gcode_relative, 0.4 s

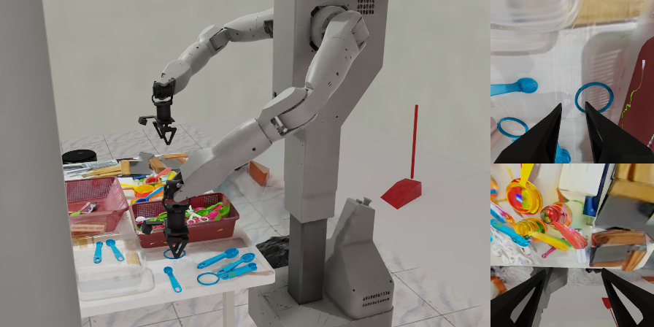R 518 -318 191, 0 0 -100, 0 -100 0, 89. L 662 342 31, 6 -1 -100, -14 -99 0, 38. Base. Head 9 54. Camera 1037 1842 884, -35 -87 -34, -93 38 0

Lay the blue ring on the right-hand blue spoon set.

T1 G91 G1 X0.0 Y0.0 Z0.0 A0.0 B0.0 C0.0 S89.8
T2 G91 G1 X0.6 Y1.6 Z-9.8 A0.3 B-0.3 C-0.2 S39.5
